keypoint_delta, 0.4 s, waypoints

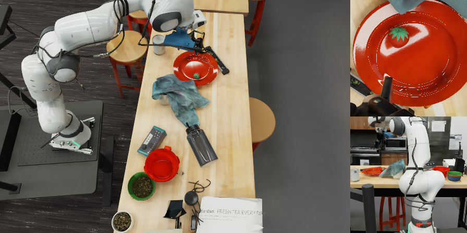R 62 827 777, 13 99 10, -91 8 41, 87. Camera 1040, 0 89 45, 100 0 0

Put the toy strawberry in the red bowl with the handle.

R557561501488506492481500476
